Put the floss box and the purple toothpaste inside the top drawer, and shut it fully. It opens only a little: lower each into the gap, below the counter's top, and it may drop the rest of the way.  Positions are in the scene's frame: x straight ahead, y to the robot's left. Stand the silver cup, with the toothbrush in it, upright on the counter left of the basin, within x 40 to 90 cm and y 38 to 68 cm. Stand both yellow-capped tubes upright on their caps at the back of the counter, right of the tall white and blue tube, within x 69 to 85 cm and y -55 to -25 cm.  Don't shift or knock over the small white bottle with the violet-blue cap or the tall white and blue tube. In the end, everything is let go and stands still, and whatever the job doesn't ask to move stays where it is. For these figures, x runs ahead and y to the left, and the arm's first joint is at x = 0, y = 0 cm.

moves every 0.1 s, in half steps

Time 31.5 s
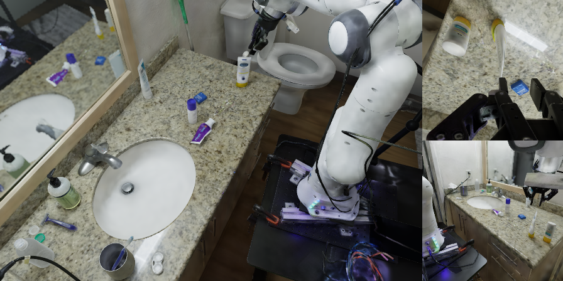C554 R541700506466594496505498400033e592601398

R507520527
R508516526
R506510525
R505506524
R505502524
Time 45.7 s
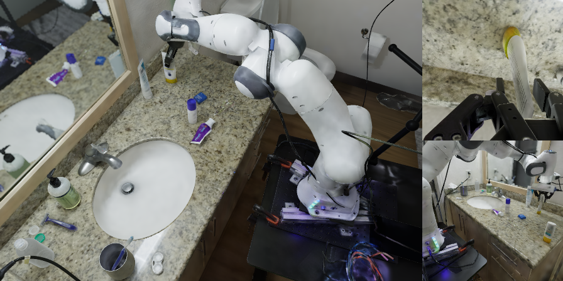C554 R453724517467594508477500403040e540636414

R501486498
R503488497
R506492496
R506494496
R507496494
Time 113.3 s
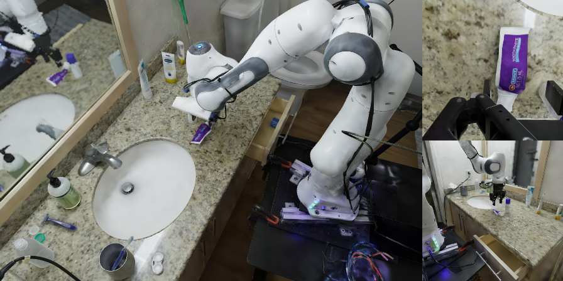C554 R492732438500600499410500544067e579601390

R504496500
R504496500
R504496500
R504496500
R504496500
R504496500
R504498500
hold
hold
R503502499
R503502499
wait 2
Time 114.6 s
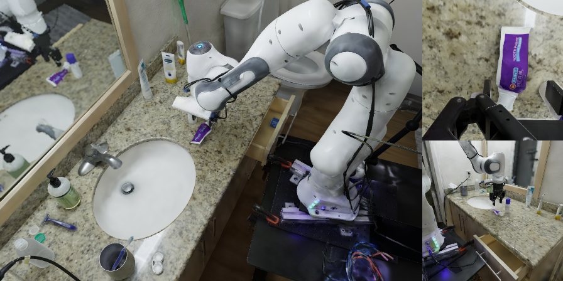C554 R492731438500600500410500544067e580601390

hold
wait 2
R495526491511502496508
R491548485519504491508
R487552481519506491506
R480562480512506497500
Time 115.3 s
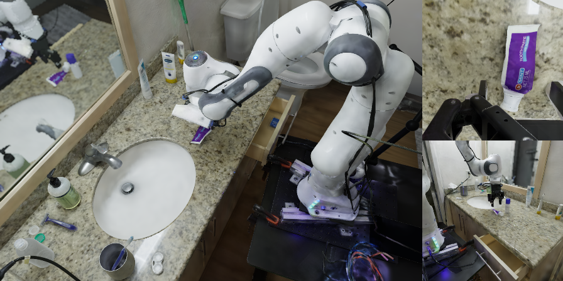C554 R494735437505599509411501545076e578601391

R480562491506504501500
R484558502
R485554504
R485542504
R485538504
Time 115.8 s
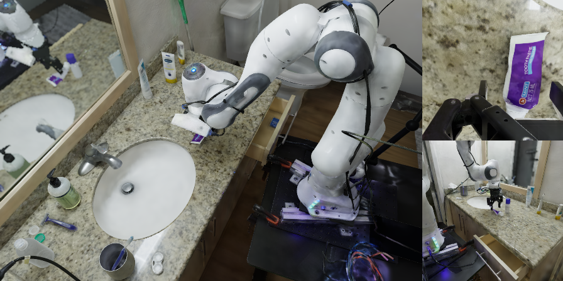C554 R493743436506599511411501546076e575603394

R485534504
R485532504
R485534504
R484534502
R484530502
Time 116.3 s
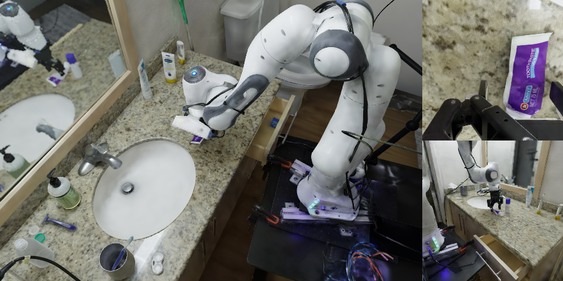C554 R494746436506599511411501546076e573604397

R484526502
R484520502
R484516502
R484514502
R484514502
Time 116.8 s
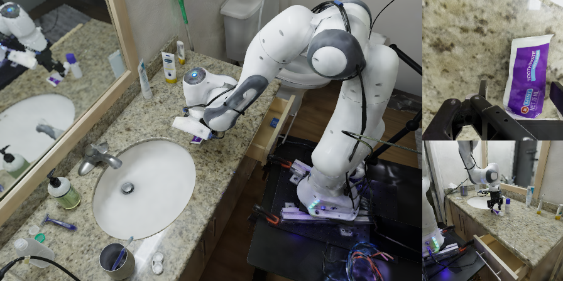C554 R493747436506599511411500546076e572605398

R486514502
R488510501
R490504502
R492500503
R497498503
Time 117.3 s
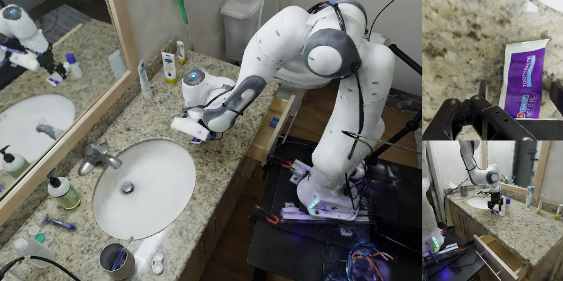C554 R492749437505599510412499547076e571606399

hold
hold
hold
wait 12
R503498499501500498460
R503498499501500498460
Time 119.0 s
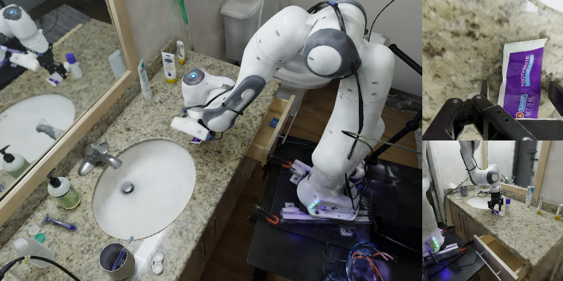C554 R492749437505599510411500547068e571606399

R503498499501500498460
R500498500501500498460
R500498500500502500460
R500498500500502500460
R499498502500500500460
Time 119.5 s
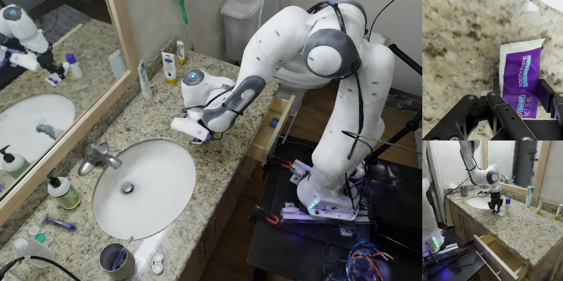C554 R492749437505599510412500547048e571605399

R499498502500500500460
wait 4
R498452499
R498408499
R501386498
R503382497498496504490
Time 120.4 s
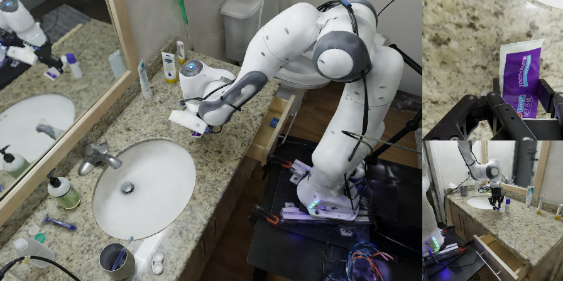C554 R491738438506599511412500548048e575603394

R515412496498494505490
R525444498496494505490
R551476508496496505490
R577494519495496502490
R568502520497496503490
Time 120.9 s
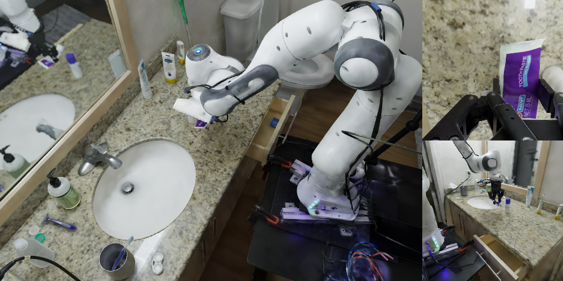C554 R497728440504599510412499548048e583600385

R574504525496496505490
R578504526497496507490
R586504532499496508490
R569504527499496508490
R571504527500496509490
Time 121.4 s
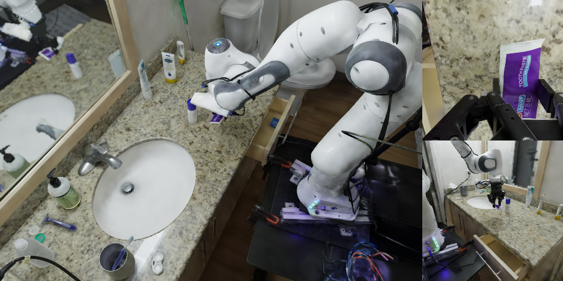C554 R511728445504600508412500547048e590598381

R575504527500494509490
R586504534500494509490
R567504526500496509490
R571502527500496509490
R573502528500496509490
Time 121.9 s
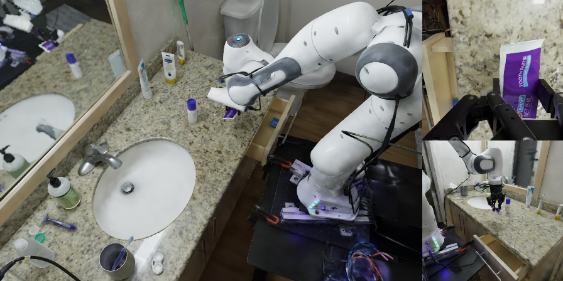C554 R524728450502600507411498546048e595598377

R584504533500496509490
R567504528500496509490
R570504529500496509490
R574504531502496510490
R585504536502496510490
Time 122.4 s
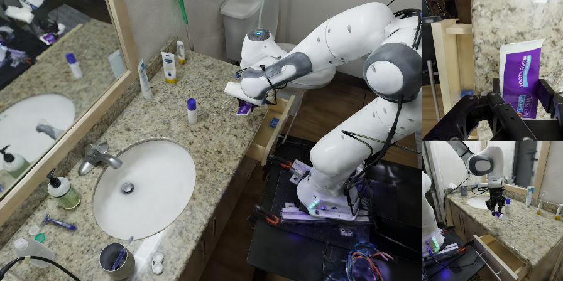C554 R537728455499600506411497546048e600598374

R566504529503496508490
R568502528503496508490
R572502530503496508490
R585502536503496508490
R568502530504498506490
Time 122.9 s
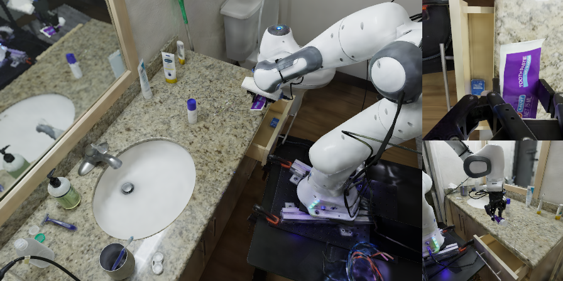C554 R551728461497600505411495545048e604598372

R569506531504498506490
R573510533504496506490
R584512538503496508490
R584528538503496508490
R574538535504496506490
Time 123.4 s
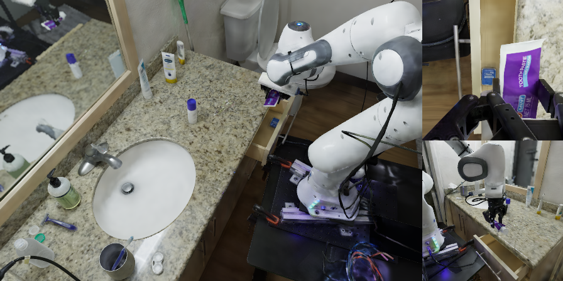C554 R564729466494600504411492545048e606598373

R552540526503496503490
R533548519
R519552515503496503490
R513552515
R513550515
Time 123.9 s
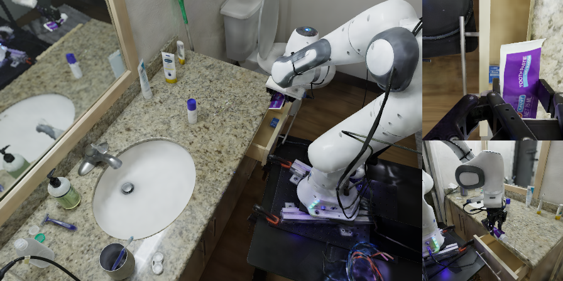C554 R569735467492600504411491544048e605598377

R509544513
R508538512
R506534511
R506532511503498503490
R506532511
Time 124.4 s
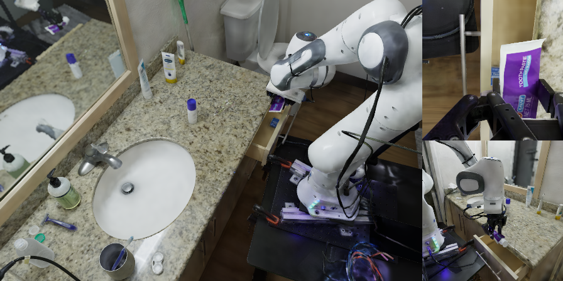C554 R570740468491600503411491544048e603598382

R507526510
R507522510
R505516509
R504512511
R504512511
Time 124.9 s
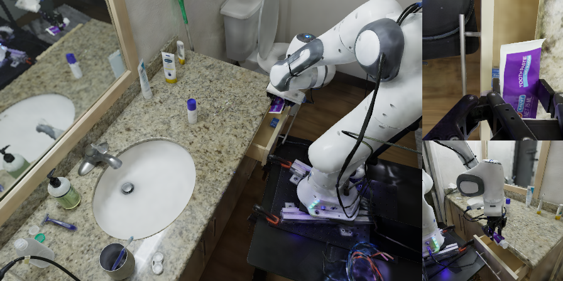C554 R570742468491600503411490544048e602598384

R504512511
R506510507
R503508503
R502504501
hold
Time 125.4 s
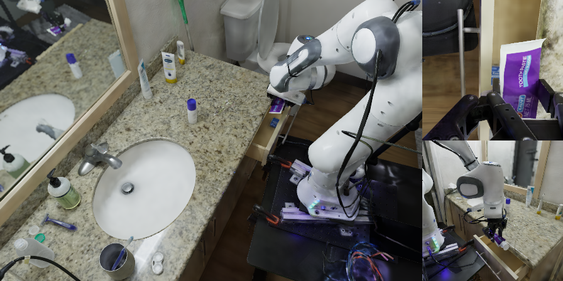C554 R571743469491599505410489543048e601598386

hold
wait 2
R500524500
R500546500
R501562498
R503554499
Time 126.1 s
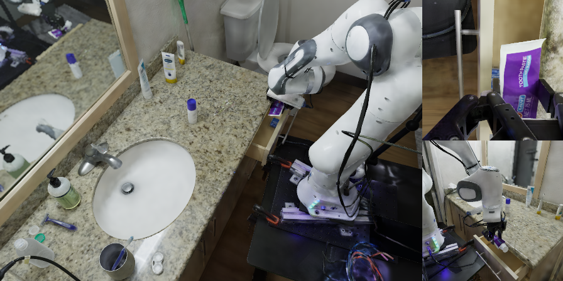C554 R570748469489599505411488543048e598599390

R504548502
R502540505
R499536508
R498532510
R497528512
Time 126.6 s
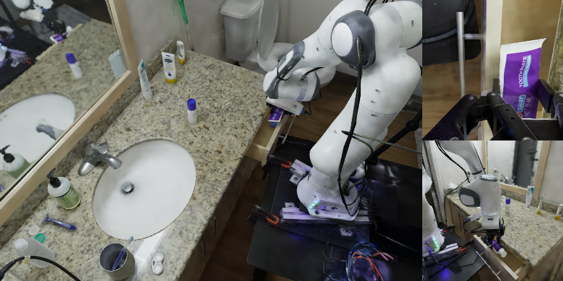C554 R571755468490599505411489544048e593600397

R497524512
R494524513
R492522512
R491520511
R491516511
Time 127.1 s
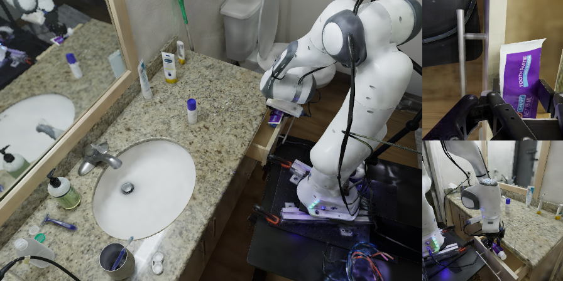C554 R572759468490599505411489544048e589602401

R491510509
R493510506
R494510504
R494510504
R494510504
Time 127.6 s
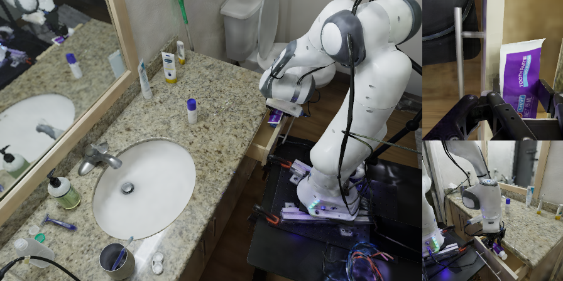C554 R571759469490599506411488543048e589602402

R494510504
R497508501
R501504503
R503498503
R503494503
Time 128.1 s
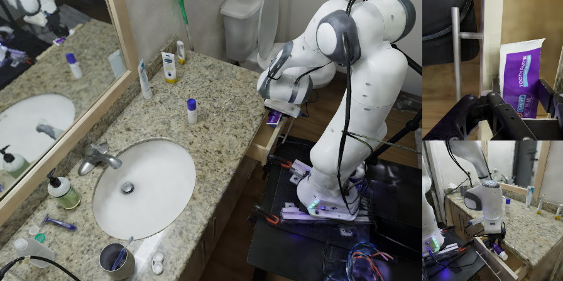C554 R571761469491599505410490543048e587603404

R502494501
R500494500
R501494498
R499496497
R499496497
R499496497
R500496496
R500496496
R500496496
R500496496
R498496495
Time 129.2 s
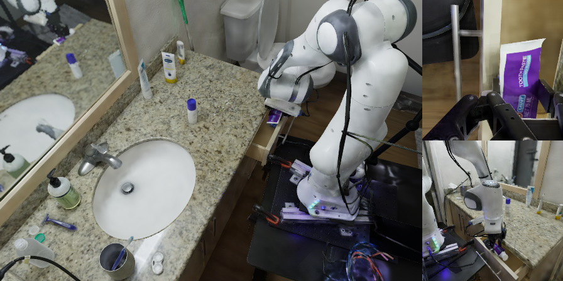C554 R571760470491599505411489543048e587603403

R498498495
R500498496
hold
hold
hold
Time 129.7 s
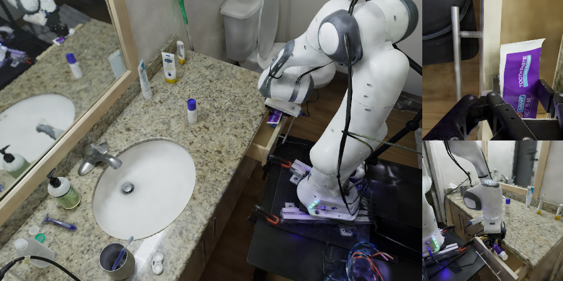C554 R571760469490599505411489543048e588602403

R498502499498500499514
R500502500498500499509
R500502500500500500509
hold
R498500504
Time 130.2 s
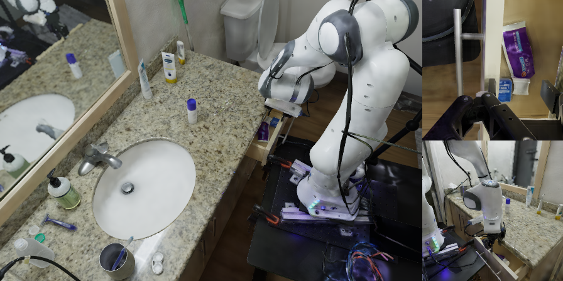C554 R571760468490599504410490543057e588602403

R498500505
R498500505
R498500505
R498500505
R498500505
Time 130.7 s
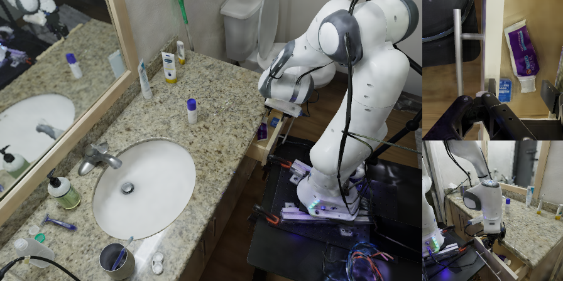C554 R571760468490599504410489543057e588602402

R498500505
R505474504503492499500
R510450502504484500500
R522444501506472501500
R526446490510464502500
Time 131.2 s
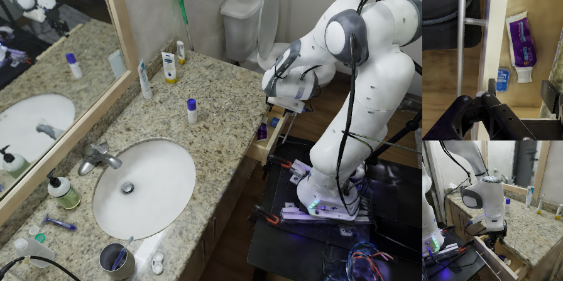C554 R573755472491599507407489535057e592601399

R534462482510456502500
R541476477510448502500
R545488478511444500500
R545494483513444501500
R540498485513444501500
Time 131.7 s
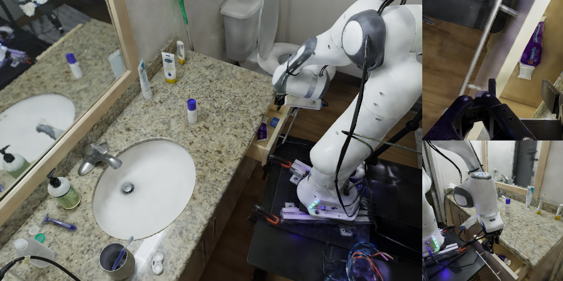C554 R580751471487599510401487504057e599599393

R536500488514444502500
R537500490515444500500
R536500492517444501500
R538498493517444501500
R538498493517444501500
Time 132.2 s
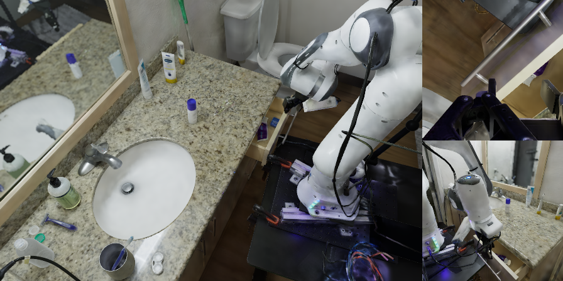C554 R588751470482598513406487469057e603599392

R537496495517444501500
R536496494517444501500
R532498492516444503500
R530498492515444505500
R529502493515444505500
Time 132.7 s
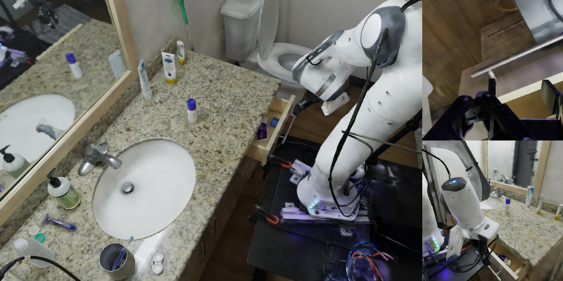C554 R596751470478596516422492437057e609599391

R528504495515444505500e527504499
R529512500517444506500e512504516
R531520503517444506500
R528546510518452508500
R531568514517458506500
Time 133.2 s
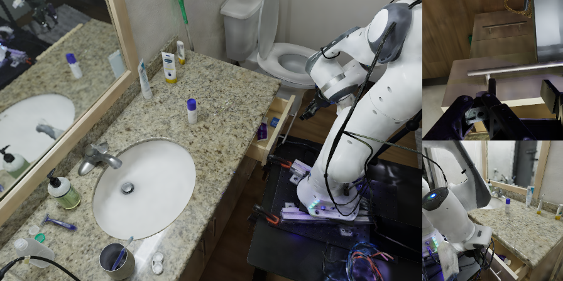C554 R601755468467593517445496416057e615601394

R524560515512470503500e599544567
R512582512512478508500e649570573
R507604510511486509500e688600580
R499620508511490514500e711630582
R490600507509496515500
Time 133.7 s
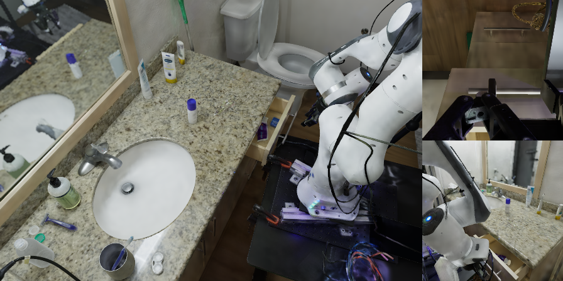C554 R603767467464592517455498411057e632609403

R486576518509498515500
R491554531508500510500
R490536542509498504500
R488528547509498500500
R466518555509498495500
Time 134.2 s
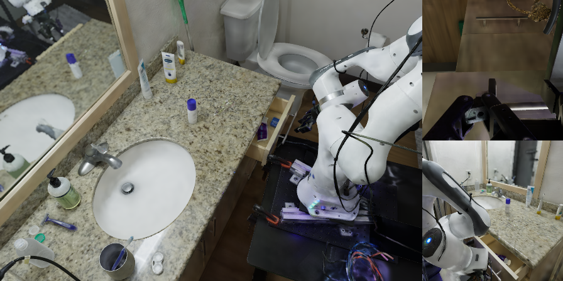C554 R597775468456588518454495411057e648622410

R451514561507498494500
R436510565507498494500
R452506557505502494500
R441502563
R432500568
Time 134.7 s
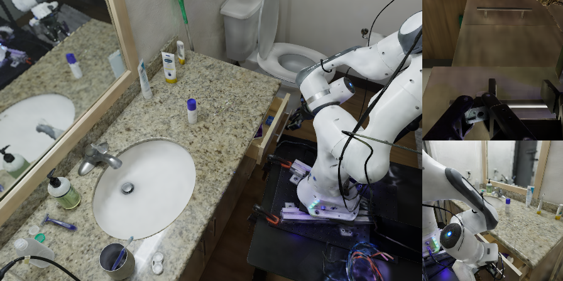C554 R587777473457588518456497410057e647627418

R424500571
R432498568
R436498565
R444498561
R452498557
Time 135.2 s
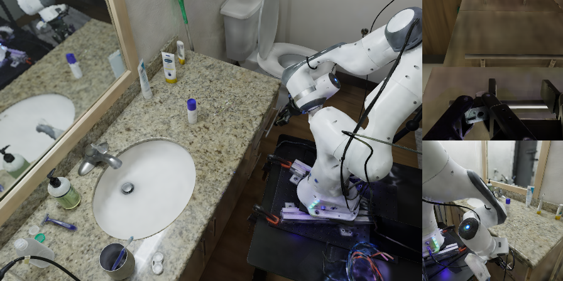C554 R576777479457589518456497410057e643631427

R461498553
R467498549
R472498547
R478498545
R480498544
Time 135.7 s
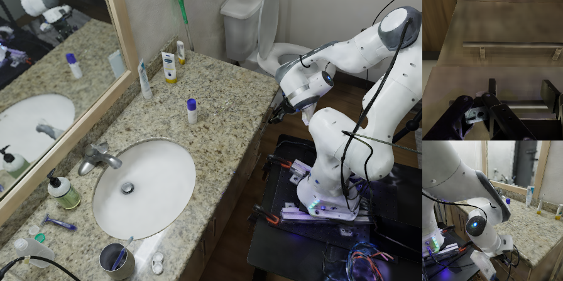C554 R570777482457588518456497410057e640632431

R480498544
R480498544505502498500
R484498541505502498500
R489498539505502498500
R494498537505502498500
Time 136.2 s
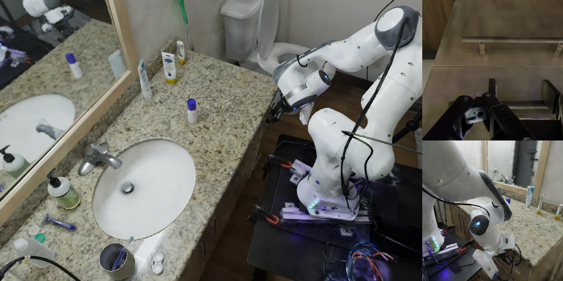C554 R568777483457588518456497410057e638632432

R494496537505502498500
R494496537505502498500
R494496537505502498500
R495496535505502498500
R492494532
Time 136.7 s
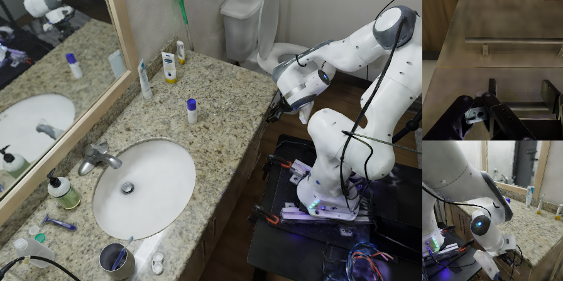C554 R568778484458589518456497410057e637633433

R492492527
R491490525
R490490522
R516486507
R544482495
R559480487
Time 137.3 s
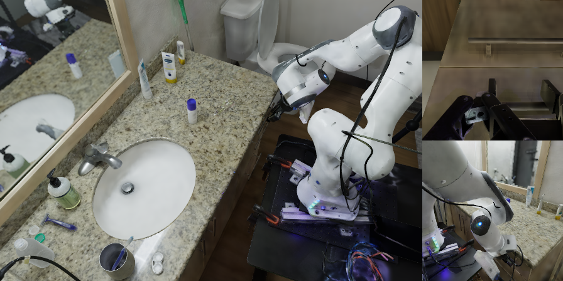C554 R569778486458589520454498411057e638632432

R571468475
R576460457
R568430445
R563404438500494496500
R561380433499492493500
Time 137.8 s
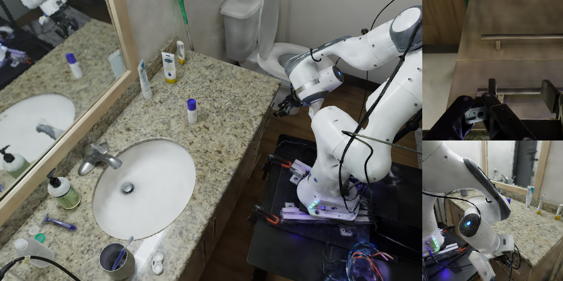C554 R576766486454585524453499412057e641624420

R563370423496494489500
R562416420491496485500
R559472417488498482500e397412408
R551516420486498483500e426452454
R535528432486500487500
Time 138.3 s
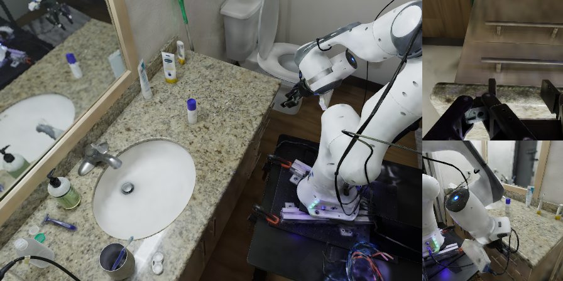C554 R581750483456586525455502411057e629607401

R526526446488500492500
R523522453489500495500
R524520456491502496500
R523518462493502497500
R516512474
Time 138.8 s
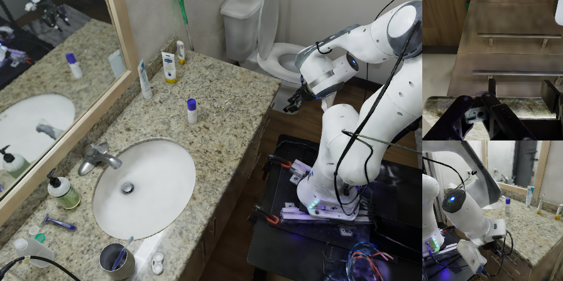C554 R584753477457588521455500411057e627606400

R506506487
hold
R497498503
R498498504
R498498504
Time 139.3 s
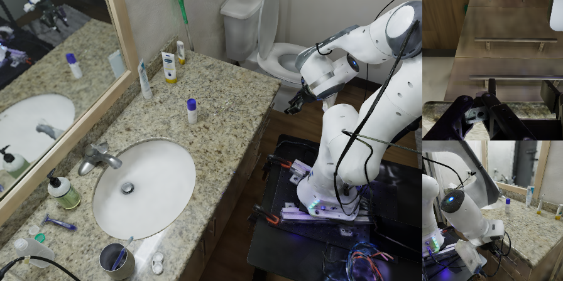C554 R584753476458588521455499411057e626605400

R498498504
R498498504
R498498504
R498498504
R498498504
R498498504
R498498504
R498498504
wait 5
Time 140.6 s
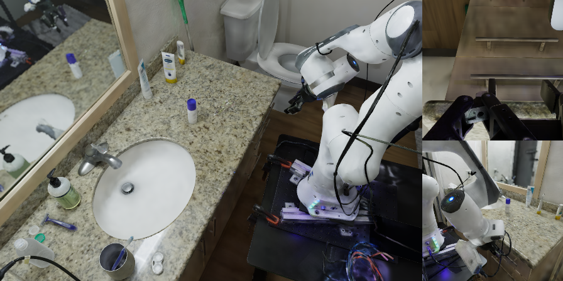C554 R584753477458588521455499411057e626605400

hold
hold
hold
hold
hold
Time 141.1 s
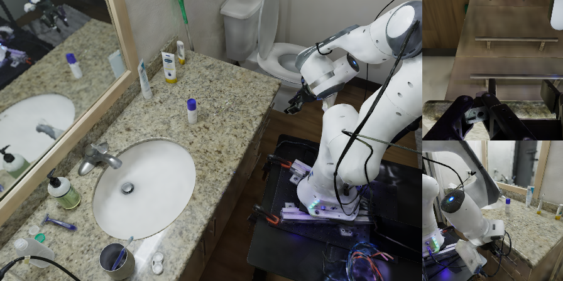C554 R584753477458588521455499411057e626605400

hold
hold
hold
hold
hold
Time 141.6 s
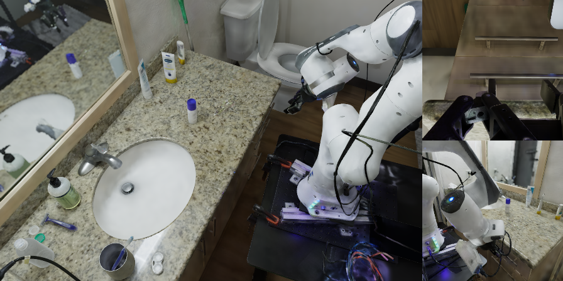C554 R584753477457588521455499411057e626605400

done
